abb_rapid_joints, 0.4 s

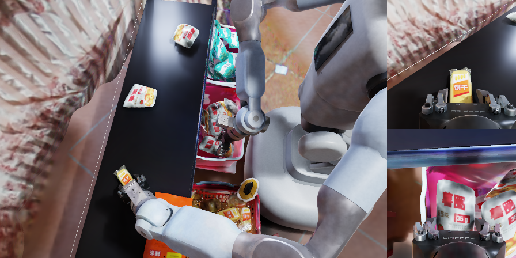R joints -1 83 -87 90 132 19 68, 328 55 -103, 30 -2 -95, -5 -100 0, 72. L joints 5 -36 53 -66 -59 11 25, 624 285 21, 52 -47 -71, -67 -74 0, 54. Camera 349 530 1002, 7 -44 -90, -99 -16 0
T_ROB_R: MoveAbsJ [-0.7,82.7,-87.4,90.3,132.5,18.8,67.7], vmax, fine, tool0;
T_ROB_R: g_MoveTo 71.7;
T_ROB_L: MoveAbsJ [4.8,-35.7,52.6,-65.8,-59.0,11.2,25.4], vmax, fine, tool0;
T_ROB_L: g_MoveTo 54.0;

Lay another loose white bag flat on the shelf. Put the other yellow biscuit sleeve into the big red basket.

T_ROB_R: MoveAbsJ [-1.3,82.6,-86.7,90.3,131.5,18.3,68.2], vmax, fine, tool0;
T_ROB_R: g_MoveTo 59.2;
T_ROB_L: MoveAbsJ [4.8,-35.8,52.6,-65.8,-59.0,11.1,25.3], vmax, fine, tool0;
T_ROB_L: g_MoveTo 33.1;
